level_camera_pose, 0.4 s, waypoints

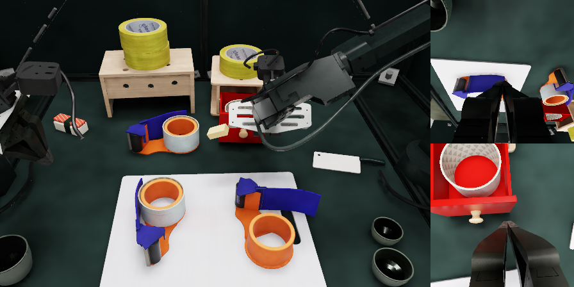R 110 438 586, 4 76 64, 100 -3 -3, 0. L -262 369 412, 44 90 8, -15 -1 99, 0. Camera 510, 1 63 77, 100 -2 0
R528610397504576564600497497000 L434592353544590508485499599000

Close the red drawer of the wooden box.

R524611397502577564600500497000 L435592353544590508484499599000
